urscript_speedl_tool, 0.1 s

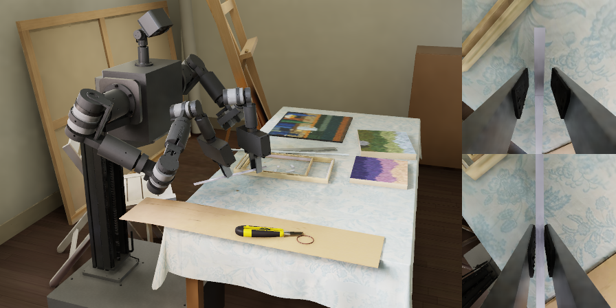R -14 738 1811, 35 90 24, 56 0 -83, 9. L 99 748 1886, 12 99 7, 56 -1 -83, 26. Camera 823, 0 34 94, 100 0 0

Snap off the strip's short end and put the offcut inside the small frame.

speedl(in_tool([0.000, 0.000, 0.000, 0.00, 0.00, 0.00]), a=5) # right
rq_move(255) # right
speedl(in_tool([0.000, 0.000, 0.000, 0.00, 0.00, 0.00]), a=5) # left
rq_move(255) # left
